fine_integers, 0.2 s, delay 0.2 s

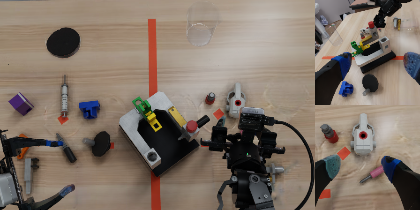R 329 -189 48, 78 -12 -62, -15 -99 0, 57. L 223 148 197, 27 -95 -16, -93 -21 -30, 69. Camera 129 -4 816, 30 -1 -95, -4 -100 0
32874,-18939,4842,27588,-2014,13441,5750,22334,14791,19674,13951,-14492,15163,6880

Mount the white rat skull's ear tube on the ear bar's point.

33576,-18959,3748,27649,-1819,13608,5824,22315,14782,19662,13949,-14495,15171,7004
